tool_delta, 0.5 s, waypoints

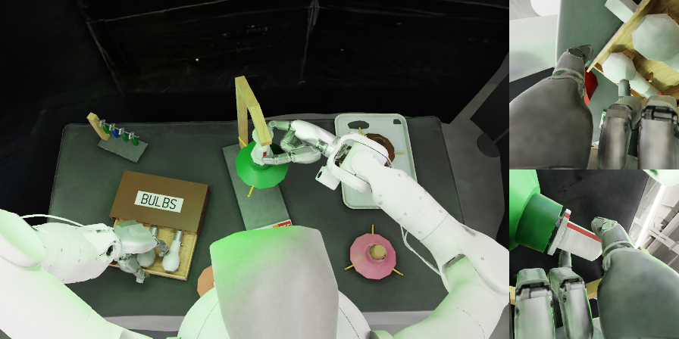R 24 843 412, -93 21 -30, 26 -20 -94, 45, tips -53 -67 200, -49 -122 200, -26 -78 97, -6 -80 91, 13 -86 81. L -261 1084 209, 7 96 -27, 45 21 87, 51, tips -51 67 197, -50 129 198, -25 79 97, -4 81 92, 15 86 82. Camera 1169, 0 92 40, 100 0 0

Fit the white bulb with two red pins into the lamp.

R500500500500500500503t500499500m500500500l500500500 L490504501509474442502t500501500i500500500m500500500l500500500
